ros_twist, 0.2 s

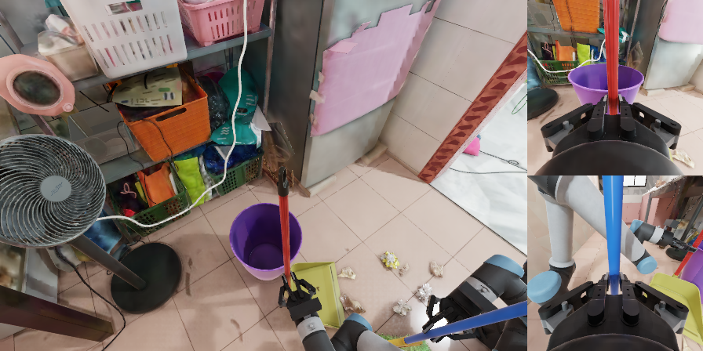R 279 106 361, 12 92 -37, 99 -13 -1, 19. L 667 289 314, 87 -40 -28, -40 -92 7, 19. Camera 524 519 1205, 47 -41 -78, -67 -74 -1

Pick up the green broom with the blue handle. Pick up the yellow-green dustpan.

right_twist: {linear: {x: 0.000, y: -0.003, z: 0.132}, angular: {x: 0.00, y: 0.00, z: 0.00}}
right_gripper: {position: 0.000}
left_twist: {linear: {x: -0.097, y: -0.081, z: 0.051}, angular: {x: 0.00, y: 0.00, z: 0.00}}
left_gripper: {position: 0.000}
